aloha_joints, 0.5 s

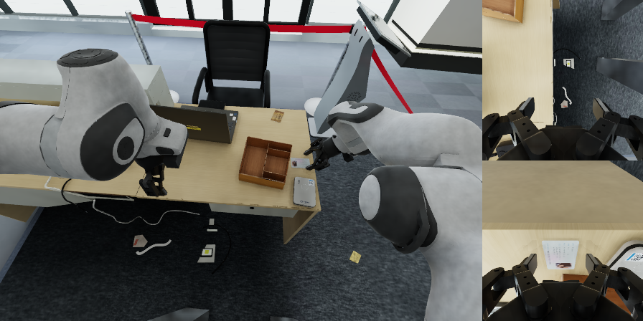R joints -4 54 -8 -82 47 120 6, 690 -257 27, 0 54 -84, -100 0 0, 71. L joints 4 -19 -8 -144 -3 126 43, 424 220 283, 0 0 -100, -100 0 0, 85. Camera 188 1 744, 55 4 -83, 8 -100 0
[0.062, -0.327, -0.134, -2.520, -0.049, 2.197, 0.750, 1.00, -0.063, 0.948, -0.139, -1.433, 0.813, 2.091, 0.111, 0.83]

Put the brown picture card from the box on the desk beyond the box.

[0.062, -0.327, -0.134, -2.520, -0.049, 2.197, 0.750, 1.00, -0.043, 0.650, -0.156, -1.679, 0.806, 2.081, 0.130, 0.83]
